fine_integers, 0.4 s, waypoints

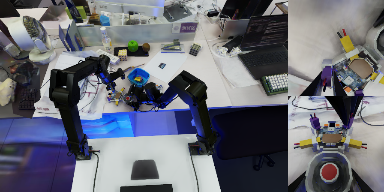R 307 81 15, 28 86 -43, 95 -30 0, 62. L 378 179 42, 7 -18 -98, -92 -40 1, 12. Camera -171 -9 830, 52 0 -85, -4 -100 -2
30747,8060,1543,-18021,-13196,-11363,6179,37816,17920,4247,25270,-16500,2351,1245

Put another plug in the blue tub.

30583,7686,837,-18492,-13237,-11016,2131,37927,17735,7363,25250,-16434,2531,0
